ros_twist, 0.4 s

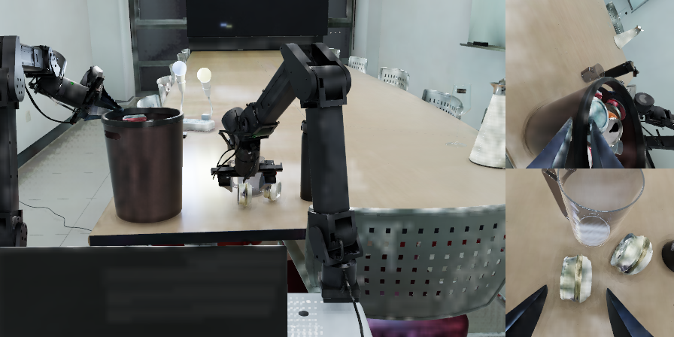R 403 -131 57, 62 4 -78, 7 -100 1, 65. L 438 190 244, 37 -80 -46, -41 -59 70, 19. Camera -854 -151 488, 96 0 -29, 0 -100 -1

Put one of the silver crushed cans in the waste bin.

right_twist: {linear: {x: 0.037, y: 0.004, z: -0.045}, angular: {x: 0.00, y: 0.00, z: 0.00}}
right_gripper: {position: 0.046}
left_twist: {linear: {x: 0.000, y: 0.000, z: 0.000}, angular: {x: 0.00, y: 0.00, z: 0.00}}
left_gripper: {position: 0.015}
